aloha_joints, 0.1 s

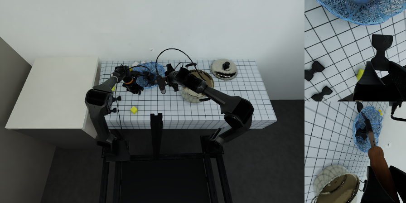R joints 47 90 -78 -21 50 -53, 316 -42 284, 56 22 -80, 75 28 60, 30. L joints -16 106 -72 -16 57 15, 332 148 114, -1 -26 -96, -39 -89 25, 33. Camera -197 43 1008, 46 1 -89, -3 -100 -2
[-0.286, 1.854, -1.262, -0.272, 1.003, 0.257, 0.33, 0.824, 1.564, -1.362, -0.373, 0.881, -0.922, 0.30]

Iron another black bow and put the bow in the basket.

[-0.291, 1.850, -1.273, -0.274, 1.011, 0.260, 0.00, 0.837, 1.614, -1.392, -0.375, 0.861, -0.892, 0.00]
